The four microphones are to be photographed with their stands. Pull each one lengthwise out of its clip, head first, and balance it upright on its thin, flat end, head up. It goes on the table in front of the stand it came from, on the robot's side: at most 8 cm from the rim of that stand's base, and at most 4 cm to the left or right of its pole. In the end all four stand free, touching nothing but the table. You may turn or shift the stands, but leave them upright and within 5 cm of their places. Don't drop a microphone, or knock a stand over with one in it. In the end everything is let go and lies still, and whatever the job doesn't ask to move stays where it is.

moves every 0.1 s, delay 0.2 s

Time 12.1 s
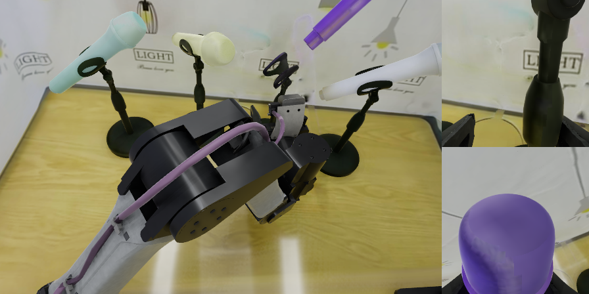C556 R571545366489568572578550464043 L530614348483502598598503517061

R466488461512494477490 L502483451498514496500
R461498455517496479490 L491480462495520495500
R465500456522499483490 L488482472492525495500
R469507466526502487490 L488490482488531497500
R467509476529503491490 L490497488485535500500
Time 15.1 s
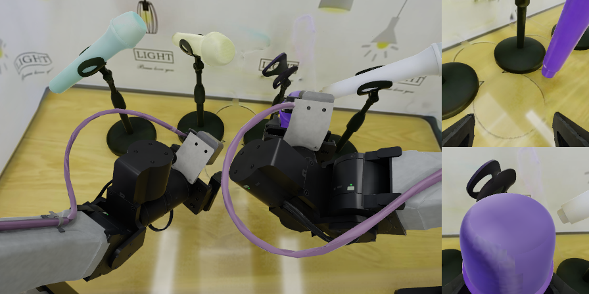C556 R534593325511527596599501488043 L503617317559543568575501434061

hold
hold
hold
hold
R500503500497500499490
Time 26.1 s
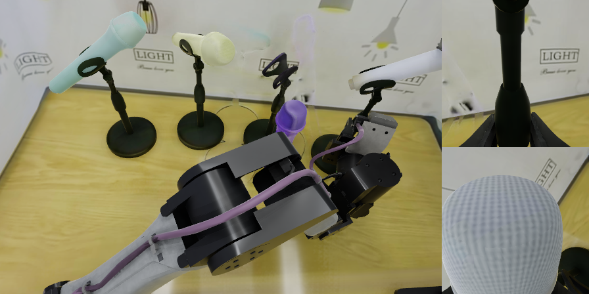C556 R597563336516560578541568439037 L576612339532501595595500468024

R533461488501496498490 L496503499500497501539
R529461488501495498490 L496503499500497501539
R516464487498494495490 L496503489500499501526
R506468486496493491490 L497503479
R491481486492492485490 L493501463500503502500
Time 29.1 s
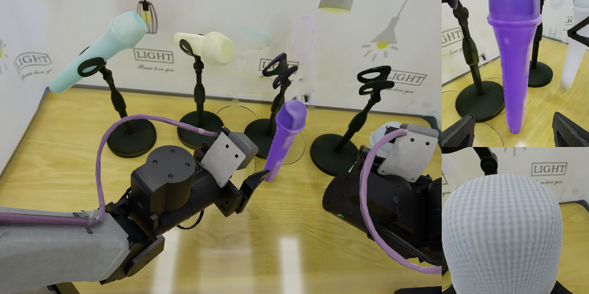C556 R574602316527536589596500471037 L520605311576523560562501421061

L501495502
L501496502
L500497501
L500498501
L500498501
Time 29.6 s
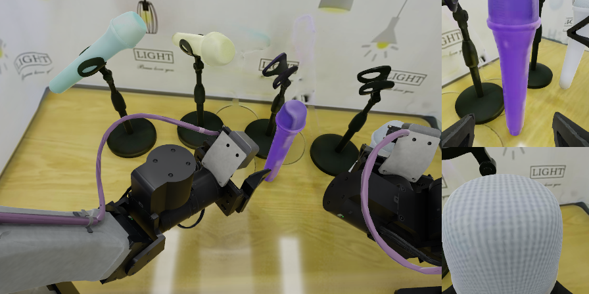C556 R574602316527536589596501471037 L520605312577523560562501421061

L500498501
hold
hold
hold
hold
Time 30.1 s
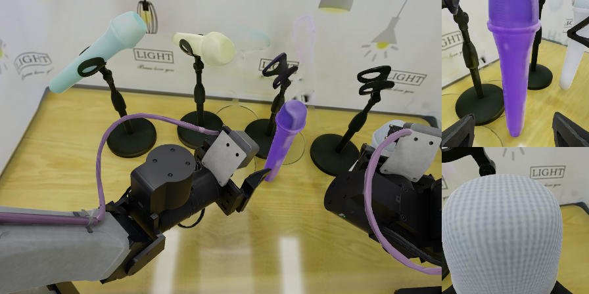C556 R574602316527536590596501471037 L520604312577522560562501421061

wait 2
R500504500500500499490
R501506500500500498490
R501509501501500497490
R502509501501500497490
R501510501
R500510501
R499508501
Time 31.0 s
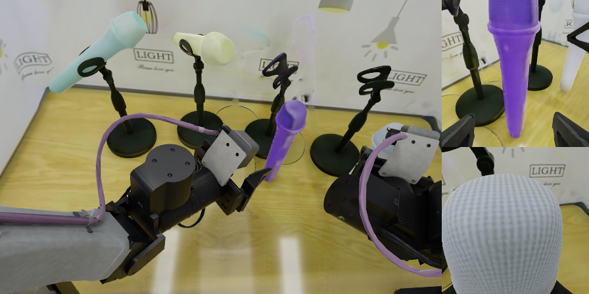C556 R575604316527536589596499472037 L520604312577522560562501421061

R499506501
R499503501
R500502501
R501502501
R501502501
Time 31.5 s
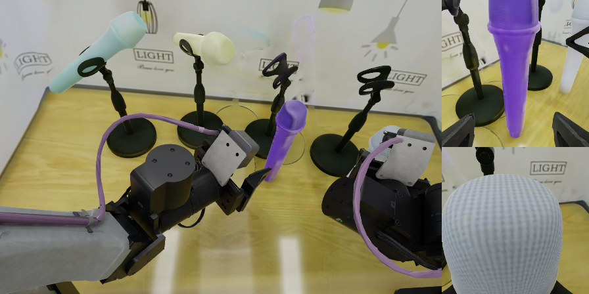C556 R575605316527536590596498472037 L520604312577522560562501421061

R501502501
hold
hold
hold
hold
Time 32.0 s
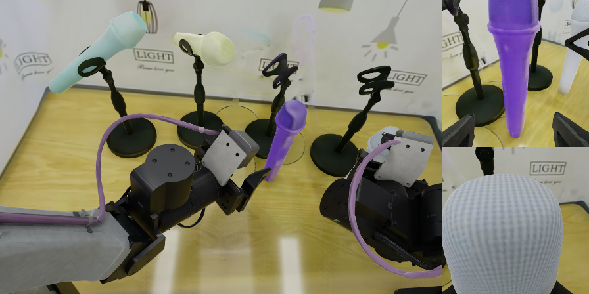C556 R575606316527534590596498471037 L520604312577522560562501421061

hold
hold
R500500500500500499522 L496498503502501503513
R500500500500500499522 L493496506505501505513
R500500500499500499517 L484491511509502510507
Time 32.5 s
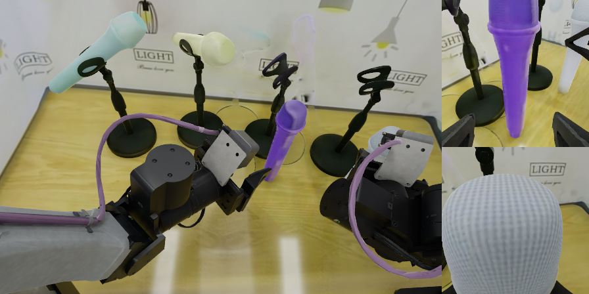C556 R575606316528534590596498471041 L520604312577522560562501421067

L479488513513503513500
R497498492499500500517 L472484515517505519500
R493495484499500501517 L469484515519508524500
R491491476499500501509 L466484514520509527500
R493488472 L466486512520511529500
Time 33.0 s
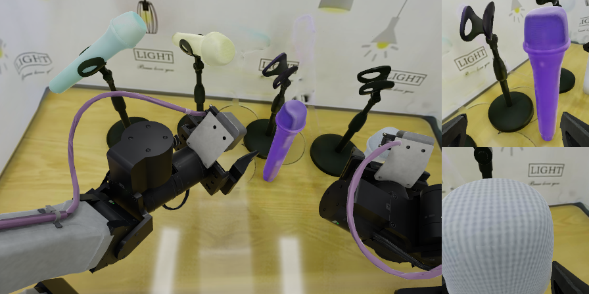C556 R573605314527534590596497473073 L508593322572519567561528426074

R497488470499501500500 L470490508518512529500
R499489469 L473491506517512529500
R489494474495496499500 L478490504515512527500
R478500479492492498500 L480487505515512526500
R461506486490486499500 L483485507515511524500
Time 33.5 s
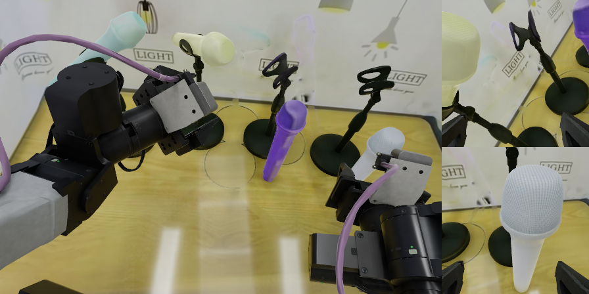C556 R565602303520534592598499479073 L495582331569523569542564436074

R444509490490481498500 L485484509515511524500
R429510496493479499494 L490487509513510522500
R419509500497478500494 L492490510511509521500
R415509508502482501493 L495495506507508517500
R414508514506485503500 L497498504505507514500
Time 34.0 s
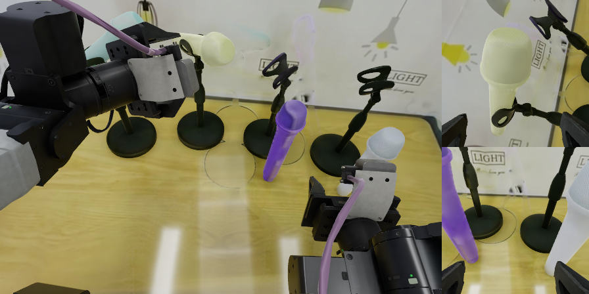C556 R547604301503539592600496498069 L489571337568525569520584450074

R417509524510492504495 L498505500501505509500
R422507533514497506500 L500509497498504505500
R426506542516502506500 L500511496496503502500
R431504547516504506500 L500509496496502501500
R434499552516504507500 L500507496496502500500
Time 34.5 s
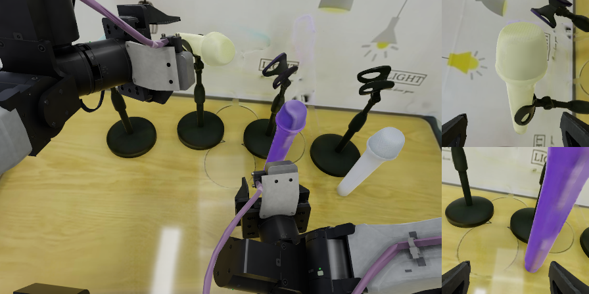C556 R517615311495527596599491508063 L488569339568528568507589456074

R438494556516504507500 L500507496496502500500
R449493557516504507500 L500505497497502500500
R458493556515504508500 L500503498
R473494546513503508500 L501502499
R483494536511502508500
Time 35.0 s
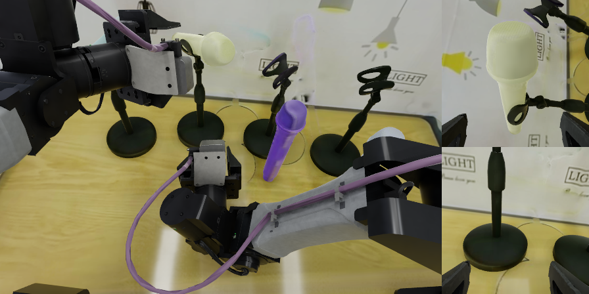C556 R498621331502511599600492499063 L488571338569531566506588453074

R490490520508499506500
R491489509505498506500
R492489503503497505500
R492491502502496505500
R492493502502496504500
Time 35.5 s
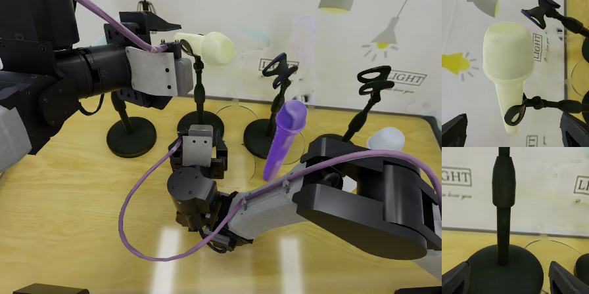C556 R496621340506503600600495494063 L488571338569531566506588452074

R492494502502496504500
R492495502502496504500
R493497502501497503500
R495500501
R498503501
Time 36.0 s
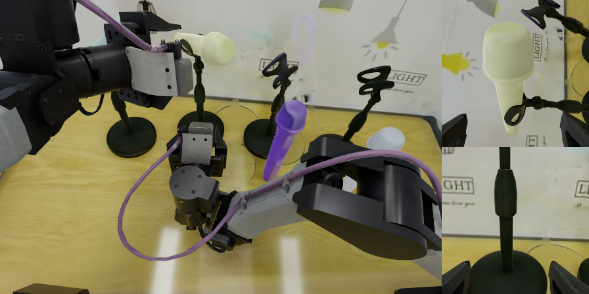C556 R495619340504502600600499496063 L488571338569531566506588452074

R500504501
R501504501
R501503501
R501501501
hold
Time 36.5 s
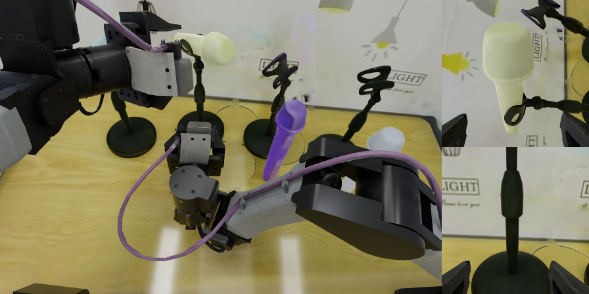C556 R494619340503502600600499497063 L488571338569531566506588452074

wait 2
R501501510500500500491 L504501505
R501502520500500500491 L509503511
R501502531500500500486 L513506517500499500492
R501503537500500499491 L517508520500498500492
R500503534499499499486 L517507522501498500491
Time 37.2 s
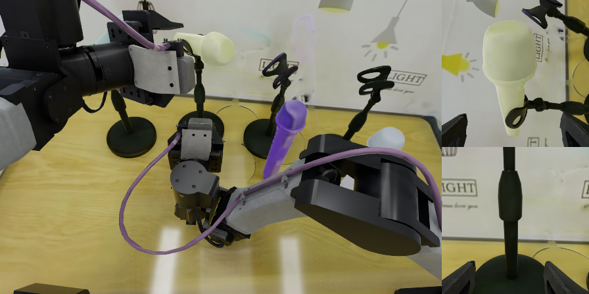C556 R495619347505501600600501495048 L491572341570531564505588452069

R498503530499498498491 L517506523502497499495
R496503517499498498485 L515503522502497499492
R494503506499497498489 L513502519502497499495
R495503499499498498494 L507498513501497499487
R496503497 L502497508501497499490
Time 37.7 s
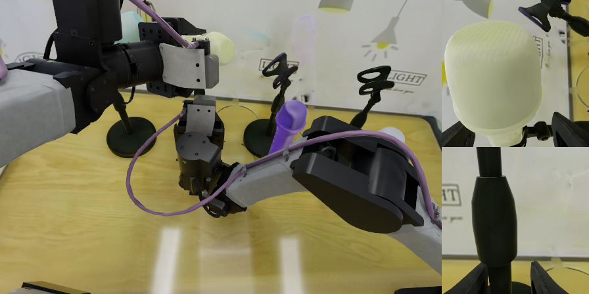C556 R496620357505502600600500495028 L498576348570532564505587452057

R496502497 L499497504501497499494
R496501497 L499499503
R497501498 L499500502
R498501499 L499501501
R498500499500499500478 L499502500
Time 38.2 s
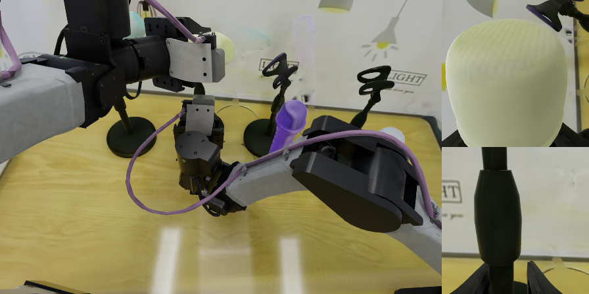C556 R496620357505502600600499495028 L499575350569530566506588454047

R499500499500499500478 L500502500
R499500499501500500490 L500502500
R501500499501500500492 L500502499
R501499499501500501492 L500503499
R501500499500500501492 L500503499
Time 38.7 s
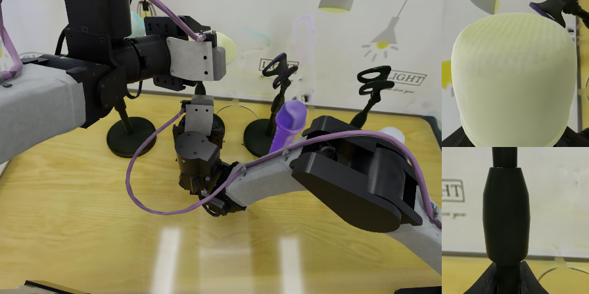C556 R495620357504502600600499496015 L499575350568530567507588454047

L500503499499500501474
L500503499499500501474
L500503499499500500485
L499501499500500500489
L499502500500500500489
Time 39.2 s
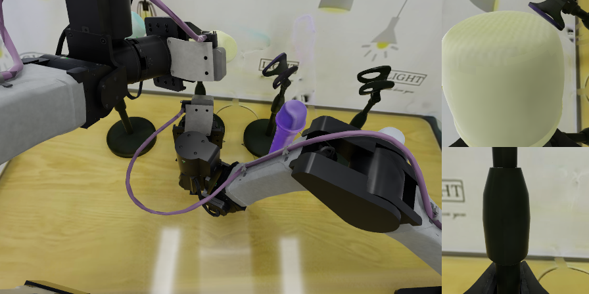C556 R495620357504502600600499496015 L499575350568530567507588453033

L499501499500500500489
L499501500
L499501500
L500501499
hold
R500501499 L503497495
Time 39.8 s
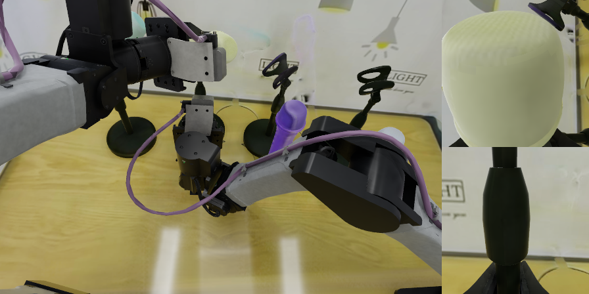C556 R495620357503502600600499497015 L499575350569530566507588453033

R500503500 L505493490
R500503500 L509488482
R500503500 L513482475
R500503501 L518477466
R502504504499501497490 L522471460500503498490
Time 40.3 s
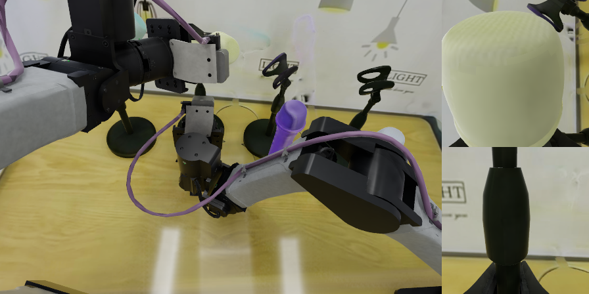C556 R494620356503501600600502497015 L500575348566531568506588453033

R505506508498502494490 L528465453500504496490
R508507513498503491490 L533459447500505493490
R508506513498503491490 L529461449500503495490
R506506510498502492490 L522468457499499497490
R504505507498501495540 L518472464498497499490
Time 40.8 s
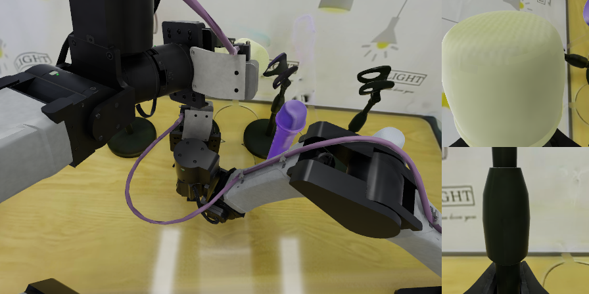C556 R494620355502501600600503498015 L511564329570530565505589455033

R502504505499501496540 L516470467498497498490
R501502494499501498536 L511471470495495495490
R498499481500500501509 L506472471492494492490
R496497464501499502505 L499480478486492488490
R496495450 L494487485481492485490
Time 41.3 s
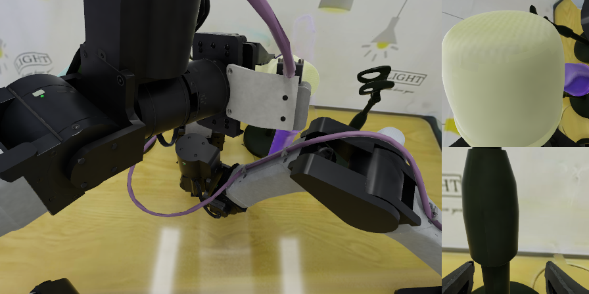C556 R496623356504504600600496496061 L520559314571533562506585448033

R492490434502497504500 L484501498475492482490
R491482426503495507500 L479511507472493480490
R492478421504493510500 L472522516471494477490
R492473420504491512500 L472533517470497476490
R493475427503490512500 L476535518471500474490
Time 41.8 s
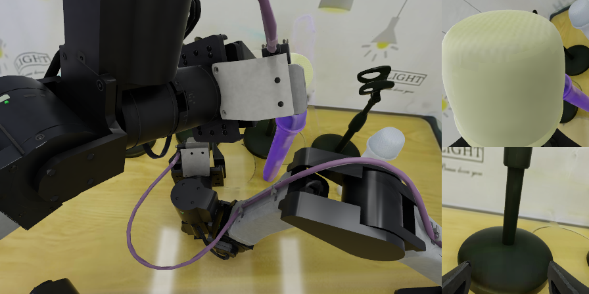C556 R494631333496506600599489504061 L513564316569538561527565429033

R495478434502490511500 L481530518473501472490
R497479451501492510500 L484533519475503472490
R498479463501494510500 L484538520475503472490
R498479478501497509500 L488540516481504476490
R499478487501499508500 L492539512487505480490
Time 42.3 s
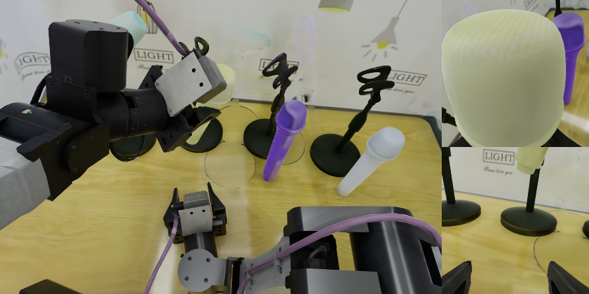C556 R492631308481504598598492519061 L497591326574543551550516415033

R499478492501500508500 L500526506496506485490
R499479494501500508500 L503514504503506490490
R499479494500500508500 L505497504507505493490
R499480494500500507500 L505488504508505495490
R499481495500500507500 L503485504507504496490
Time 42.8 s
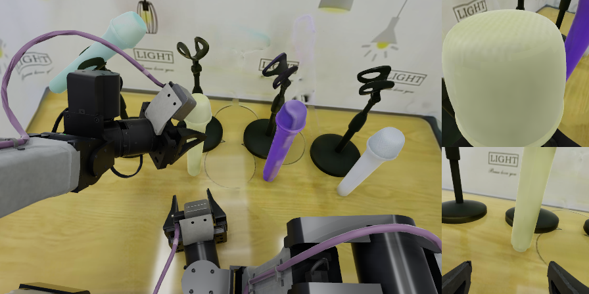C556 R492631307481503598598493519061 L495606327579541545550498413033

R498484496500500506500 L502488502505503496490
R499491498500500504500 L502491502504503497490
L501492501503502497490
R501502500 L501495501502502498490
R500502500 L501497500
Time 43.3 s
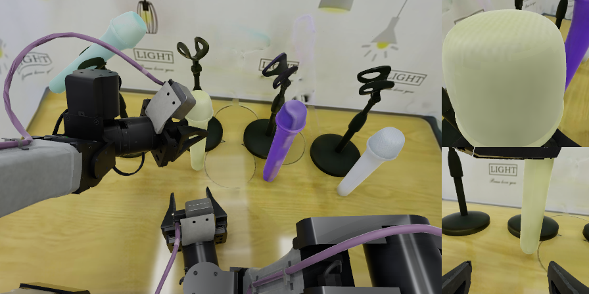C556 R491625305481502598598499519061 L496603328581536545548501412033

hold
hold
hold
hold
hold
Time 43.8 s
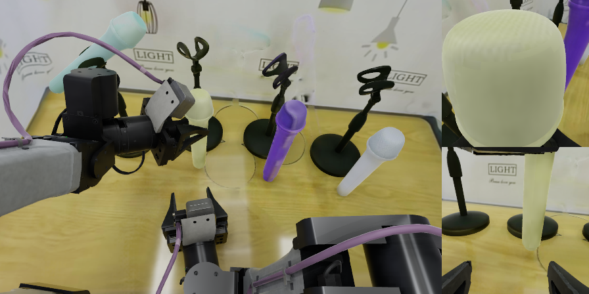C556 R491626305481502598598499519061 L496603328583534545547501412033

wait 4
L499502500
L499505499501500499490
L499506498
L498508497502500499490
L498508496503500499490
L498506497503500498490
L499506498
L500506499
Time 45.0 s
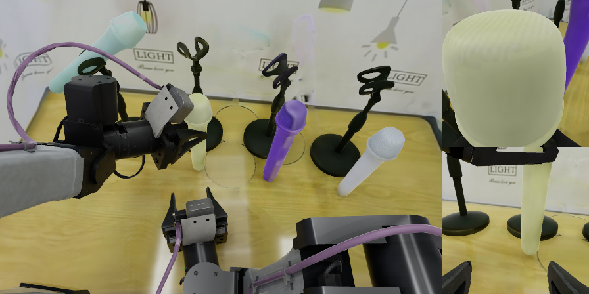C556 R491626305481502598598499519061 L496606328583533546548502412033

L500504499
L500502498
L500500498
L500501498
L500501497
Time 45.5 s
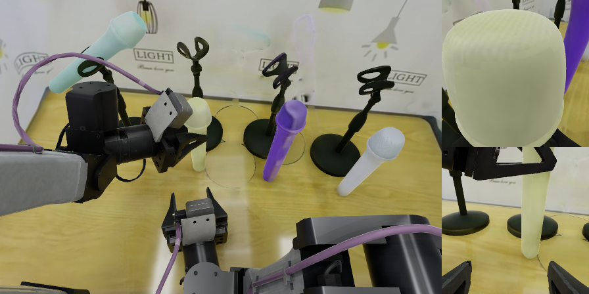C556 R491626305481502598598499519061 L496607328583532546548504412033

L500502497
L500502498
L499501499
L499500499
hold
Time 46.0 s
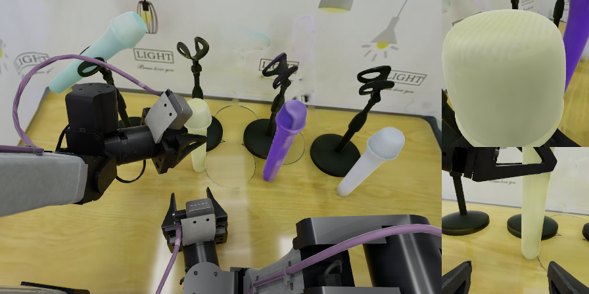C556 R491626305481502598598499519061 L496607328583531546547503412033

hold
hold
L500500500500500501522
L500500500500500501522
L500500500500500501516
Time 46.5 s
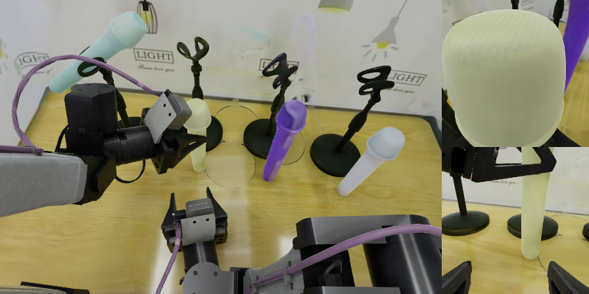C556 R491626305481502598598499519061 L496607328583531546547503412038

hold
hold
hold
hold
hold
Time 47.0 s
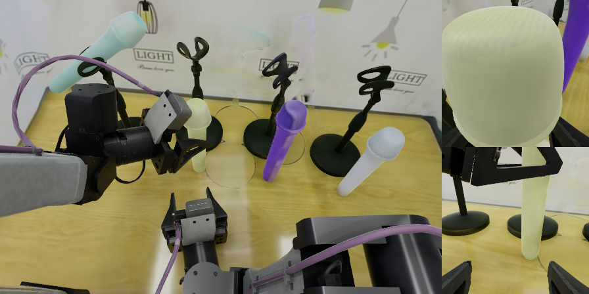C556 R491626305481502598598499519061 L495608327583532546547502412054

L492495497501500500521
L483492492501500500521
L471488485500500500511
L466489478
R493498504 L466489477498501503500
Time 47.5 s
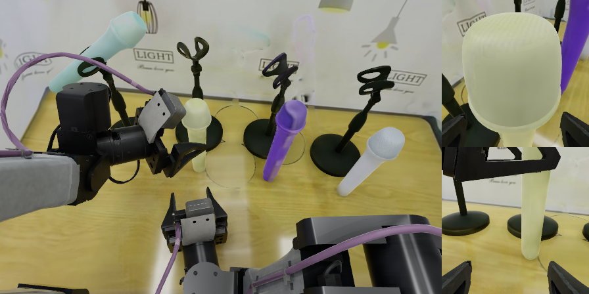C556 R491626305481502598598499519061 L490604327582531549550505413074

R486496508501498500500 L468488478497500506500
R473491517501496500500 L474483488497497511500
R465492523502494499500 L478479496498494516500
R458491534503493498500 L480477503496491522500
R455491541504492497500 L476477508494487526500
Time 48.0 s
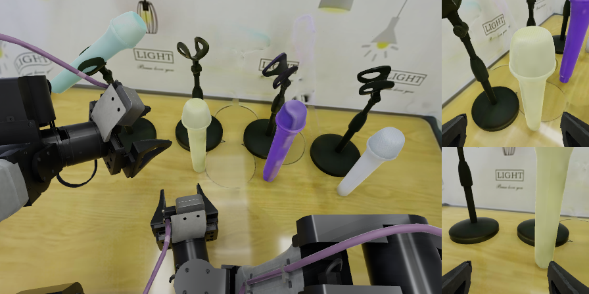C556 R482620309478499597597504522061 L476593323574537555554516417074

R454490546504490495500 L473475511493486529500
R454489548505489494500 L472476511492485530500
R459491546505488494500 L472480510491486530500
R463494542505489494500 L472485511490486529500
R472500532504490494500 L471489514490486529500
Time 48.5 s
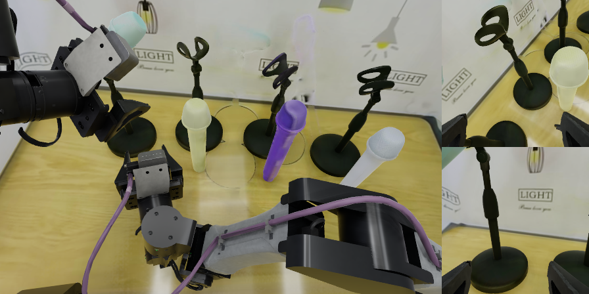C556 R466612326471493595595505530061 L468576329552555565557535426074

R478503524503491494500 L471489515491486529500
R486507513502493494500 L472488517492486527500
R491508506501496495500 L473487517493487526500
R496509503500497496500 L478492514494488521500
R498508503 L481495511494490518500
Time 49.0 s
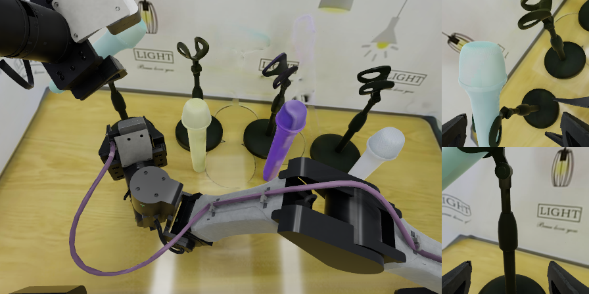C556 R459610335463491592593501538061 L461566336522571567553549431074

R499507503 L486501505495493512500
R500507503 L490503503496495508500
R501506503 L494505502497497505500
R501505503 L497504503498498503500
R502504503 L499502504
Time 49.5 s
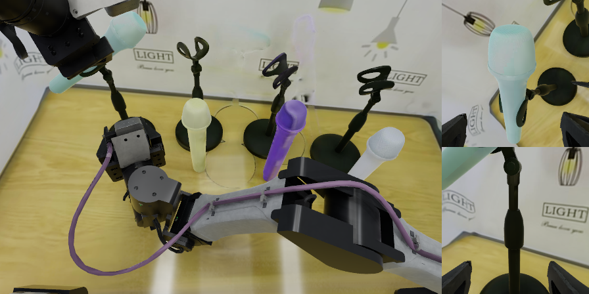C556 R458611335460492592592499540061 L456564338507576565550553432074

R501502502 L499501504
L500501504
L500500503
hold
hold
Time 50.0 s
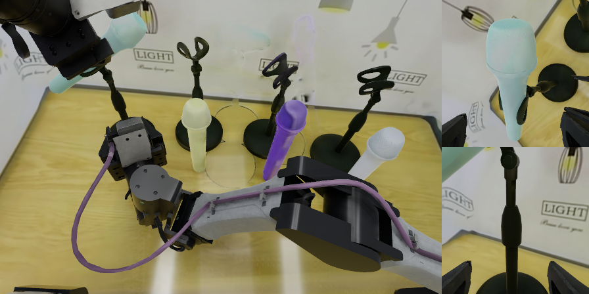C556 R458612335461492592592499539061 L456565338506576564550554432074

hold
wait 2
R497499509500500501495 L501505504
R493498518500500501495 L502511509
R489496529501500501491 L502518515501500499492
R488495536500500500494 L503524520501500499492
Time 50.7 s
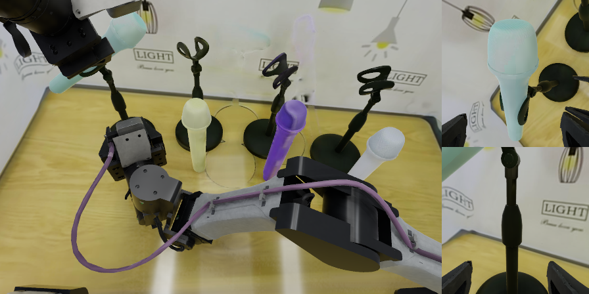C556 R457612337461492592592499539057 L456565339505576564550554432074

R488495534500500500491 L503529522500499499491
R487497530499499499494 L503527524501499499495
R489500516499499499486 L503523522502499500493
R492503506499498498489 L502520520
R495504499499498498494 L501513514502499500487
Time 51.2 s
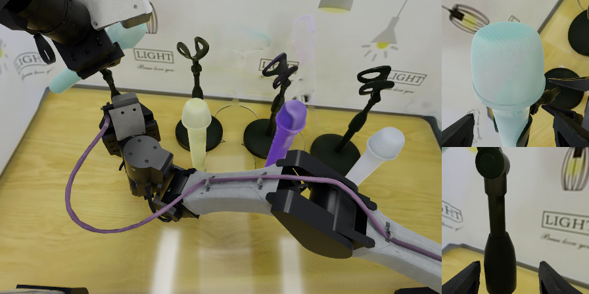C556 R454610350463490592593500538042 L457574346506577563550553431061

R497501498 L500508508502499499490
R498499498 L500506504501499499494
R498498498 L500506502
R499498498 L500506501
R499498499 L500507500
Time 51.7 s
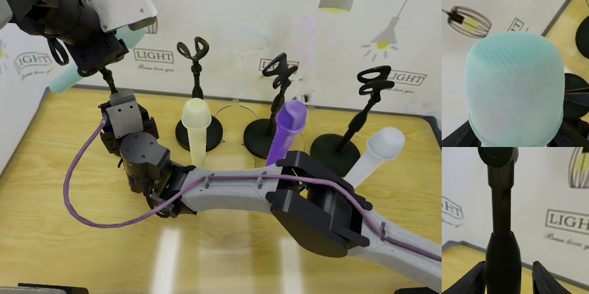C556 R453611350461492592592498539036 L458575349505576565550554432048

R500498499499500501474 L499506500
R500498500499500501474 L500504500
R500498500500500501486
R502498501500501501488
R501498500500501501488
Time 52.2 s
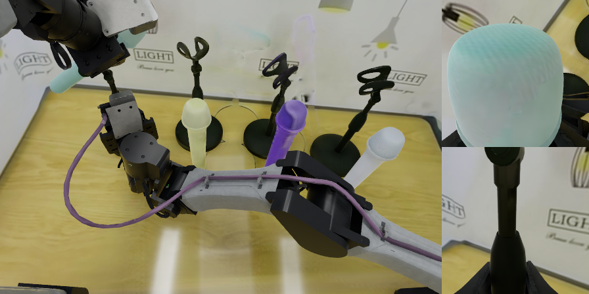C556 R452611350460492591592498540024 L458577349505576565550554432048

R501498500500501501488
R501498500 L499500499500501500474
R501498501 L499500499500501500474
R501498501 L500500499500501500485
R501498500 L502500499500501500485
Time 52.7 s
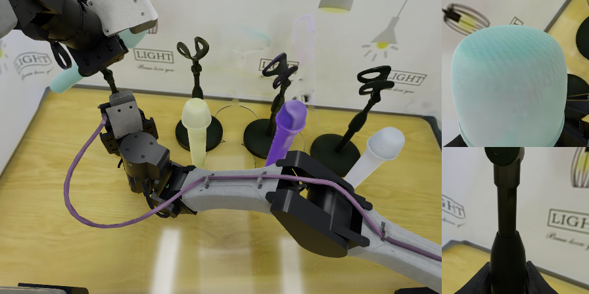C556 R452611350460492591592498540024 L458577350505576565550554433038

R500498500 L502500499500501500485
R501498500
R501498501
R501498501
R501498500
hold
hold
R501498500
R501498501
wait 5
R500500500 L505496500
R500502500 L510492502
R500502500 L517485504
R499502500 L524479505
R497503500 L531472507
R494504499501496496490 L537466509
R492506498501495494490 L544459511504499497490
